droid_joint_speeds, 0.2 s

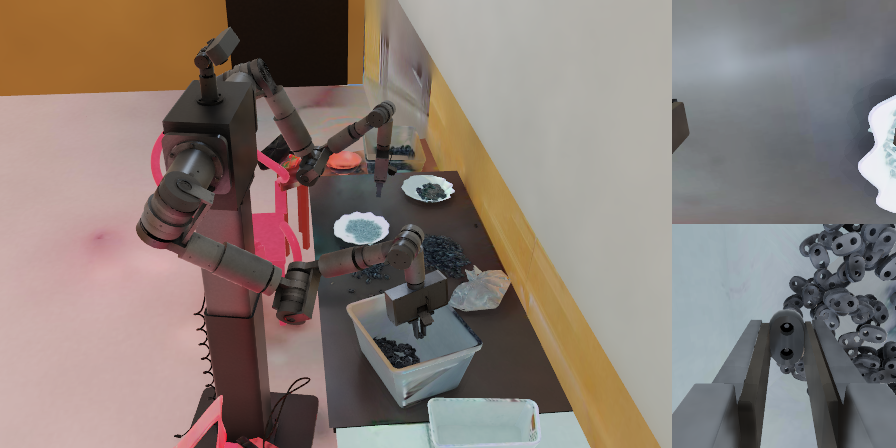R joints 147 -99 -70 -70 -23 114 42, 584 -328 127, 13 0 -99, -85 -51 -12, 12. L joints -115 -87 105 -109 -13 135 -22, 444 420 100, -5 0 -100, 0 -100 0, 80. Camera 499 -1560 1294, -9 82 -56, 99 10 0

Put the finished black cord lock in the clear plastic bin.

[-0.01, -0.03, 0.71, 0.69, -0.63, -0.59, -0.57, 1.00, 0.00, 0.00, 0.00, 0.00, 0.00, 0.00, 0.00, 0.00]
